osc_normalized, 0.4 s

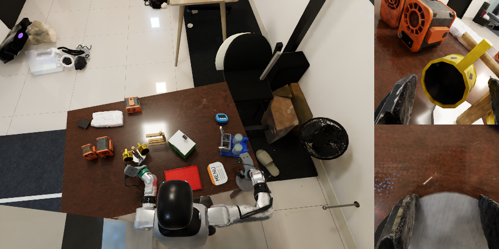R 234 -340 18, 37 14 -92, 23 -97 -5, 57. L 309 288 78, 70 71 -9, 69 -64 35, 73. Camera -32 -31 1135, 46 0 -89, -3 -100 -1

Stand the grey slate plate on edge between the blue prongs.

[-0.094, 0.021, 0.142, -0.180, -0.112, 0.051, -0.03, -0.100, -0.095, 0.007, -0.005, 0.001, 0.001, -0.88]
